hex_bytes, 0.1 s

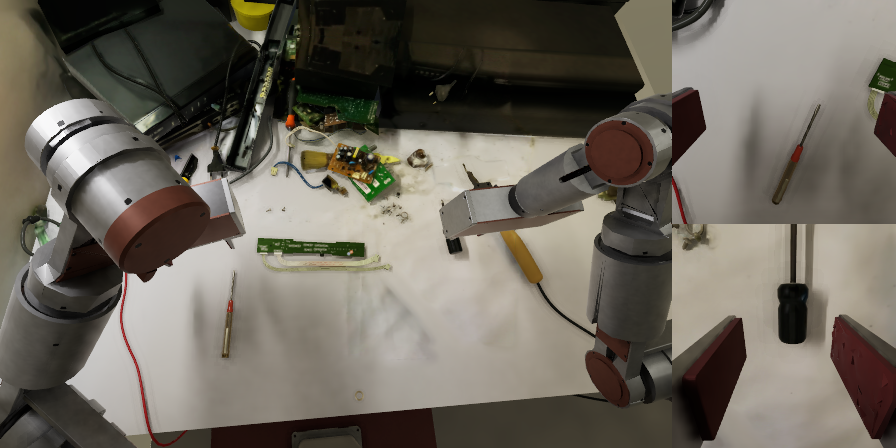R 275 541 200, -1 99 10, 99 0 16, 41. L -146 530 152, 1 100 4, 95 -3 31, 84. Camera 624, 10 93 35, 99 -10 0

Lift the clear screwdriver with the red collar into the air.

80080080080080080080173286283580C7CA92F000
